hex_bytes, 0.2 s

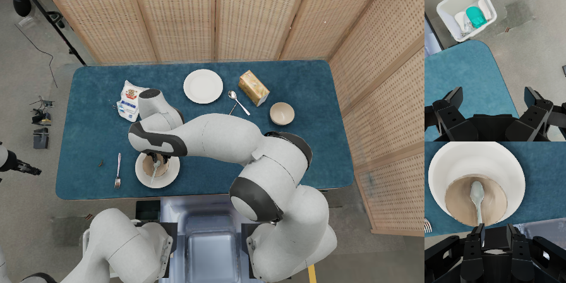R -206 971 250, -4 90 -43, 99 -3 -15, 32. L -698 915 198, 0 100 -1, -94 0 33, 85. Camera 1107, 1 95 32, 100 -1 0

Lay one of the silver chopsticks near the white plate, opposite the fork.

8C489E7DF8068348239FB800800800800800800003
